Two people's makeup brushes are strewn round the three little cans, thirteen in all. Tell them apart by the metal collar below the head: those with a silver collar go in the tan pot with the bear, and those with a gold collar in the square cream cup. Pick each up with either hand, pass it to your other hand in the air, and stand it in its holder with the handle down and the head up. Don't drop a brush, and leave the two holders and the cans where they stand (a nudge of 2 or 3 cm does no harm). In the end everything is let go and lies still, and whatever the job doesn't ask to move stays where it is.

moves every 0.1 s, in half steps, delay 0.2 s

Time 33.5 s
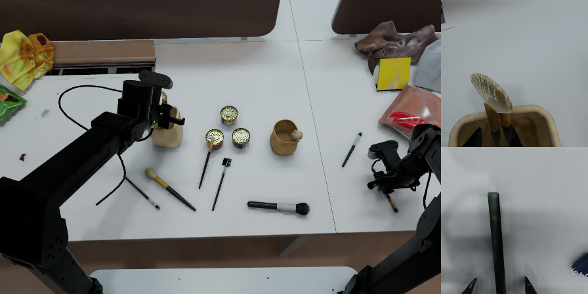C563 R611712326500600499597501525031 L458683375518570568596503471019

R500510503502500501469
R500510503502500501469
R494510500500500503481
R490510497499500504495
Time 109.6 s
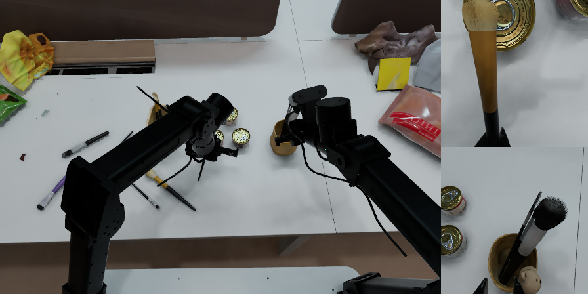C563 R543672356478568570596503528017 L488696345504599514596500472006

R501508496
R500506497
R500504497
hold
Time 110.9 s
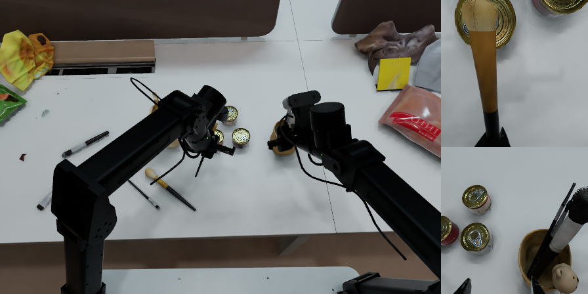C563 R533672353463564567593521531040 L488689346516598513589491455006

R433470490506492542500 L512462510507542477495
R433468490506492542500 L512466510507542477495
R435468489506494542500 L511468509508544478495
R438468492507494541500 L510468506507544477495
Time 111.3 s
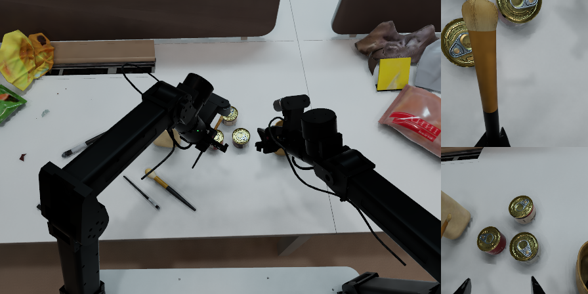C563 R522669351448554566585539535040 L489684347530595510576482438006

R444472497506494539500 L510472503507544477495
R448476503505492541500 L512476505507542477495
R454480508505492541500 L511484502507542477495
R457482510506492542500 L510484501505542475495
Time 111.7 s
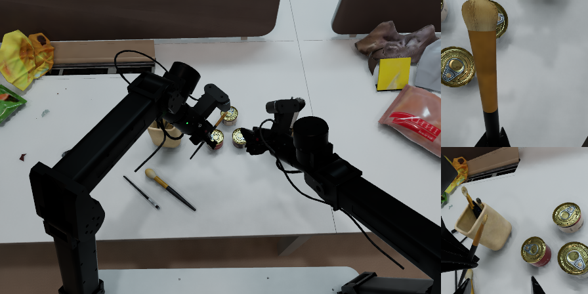C563 R511666349434539564572557539040 L490678349545589505555476420006

R461482514507492541500 L509484502504536480495
R466482515507492541500 L509486502503530484495
R473482516508494528500 L508492499502520489495
R477484517505498515500 L505498497499510492495
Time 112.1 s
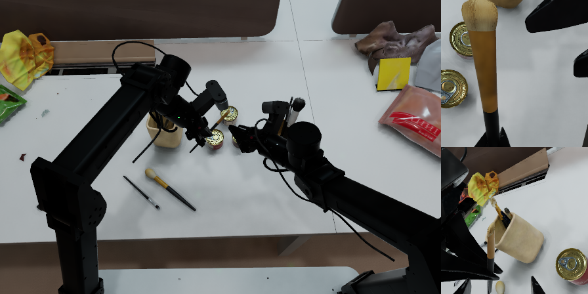C563 R504666351424521562555572542040 L491675349555583496534474410006

R480484517505500507500 L504498498500504494495
R481488516 L504498501
R490490512 L504498501
R491490511504502501491 L504498501
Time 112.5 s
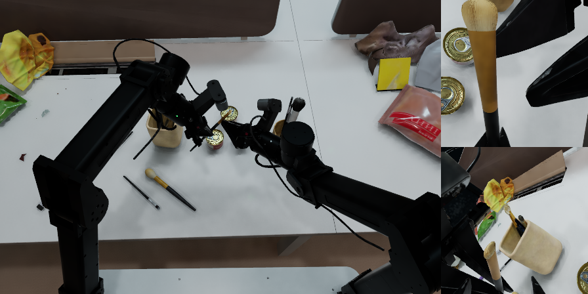C563 R499665353421514560547576544040 L491674349557582494528473408006

R490490512504502501491
R492492509504500501494
R494494510
R491492511
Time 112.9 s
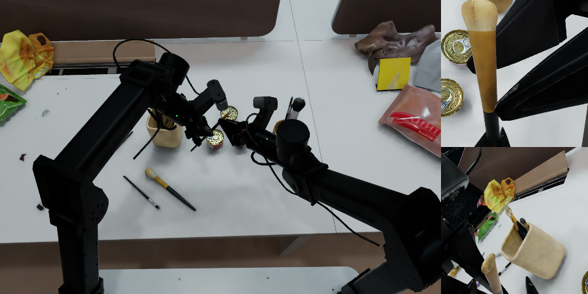C563 R497665355421514560547576544032 L492674349558581493527472408006

R494490510504502501468
R496488505504502501468
R499488504504502501481
R503496508503504500494
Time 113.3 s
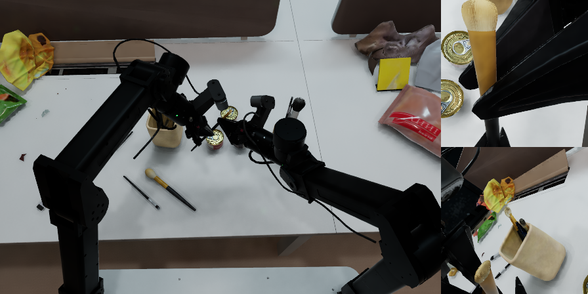C563 R495665355420513559546576545006 L492674350559581493527473408006

R503496508503504500494
R503494508503504500494
R505496507
R505496507
R505496507
R503496505
R503498505
R503498505
R503498505
R502498504
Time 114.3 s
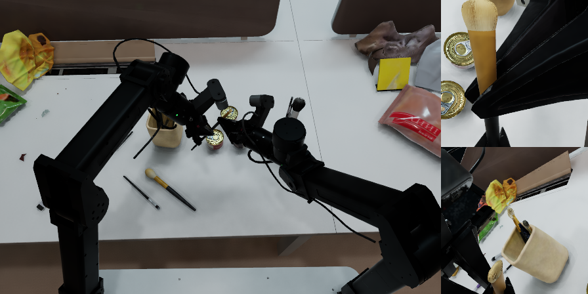C563 R495665356421513560547576546006 L492674350559581494527473408006

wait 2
L500500497499500502519
L500502497499500502519
L483484498499500502514
R497502492 L465466507
R497504492 L446466511500496503508
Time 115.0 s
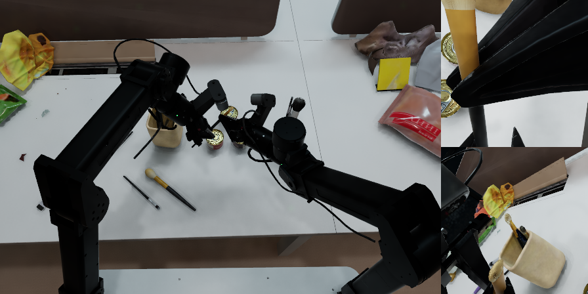C563 R496664357422512562548575545006 L491674349558581492527472408023

R497506492496494499494 L437478512499492507508
R475488495502496489494 L433496516501490511505
R459470502507500477494 L431506520503490515500
R449456507513504469494 L429516521503490515500
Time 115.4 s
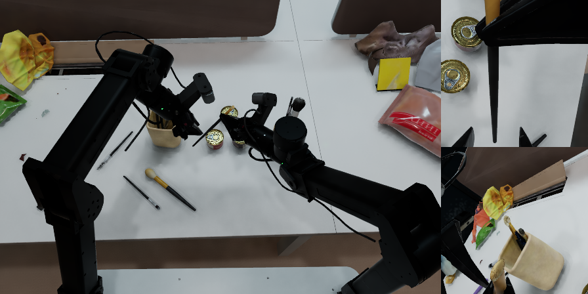C563 R496664358423513562549575545006 L483669350557582492530470410030

R455458509513508466494 L429522521503488515500
R455466509513508466494 L429524521503488515500
R454468511511508465494 L431524522504488517500
R451476514510506467495 L431524522504490517500
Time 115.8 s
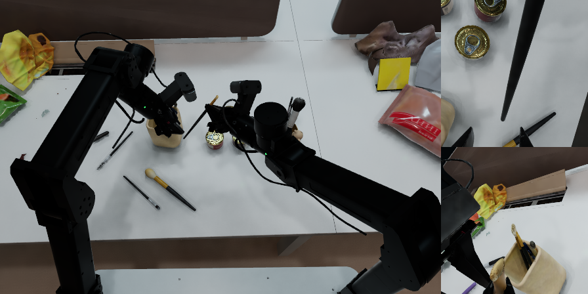C563 R487655360427520566562562549006 L471671352551586494539471413031

R451476514510506467495 L429524521503490515500
R449480514511508465494 L428526523503490515500
R446484514511508465495 L428526520503488515500
R443492514511508465495 L428526520503488515500
